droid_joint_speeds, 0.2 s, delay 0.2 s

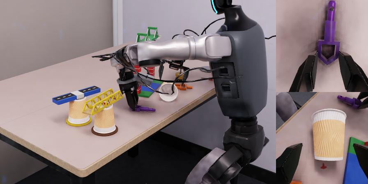R joints -51 -45 42 3 13 -7 73, 236 -24 61, -23 71 -67, 82 51 25, 81. L joints -86 62 -94 32 -5 -54 -69, 260 177 18, -21 -12 -97, -44 90 -2, 32. Camera -489 1169 564, 55 -75 -37, -80 -60 1

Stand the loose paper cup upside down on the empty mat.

[-0.01, 0.26, 0.11, 0.34, -0.12, -0.17, -0.08, 0.00, 0.00, 0.00, 0.00, 0.01, 0.00, -0.01, 0.00, 0.76]
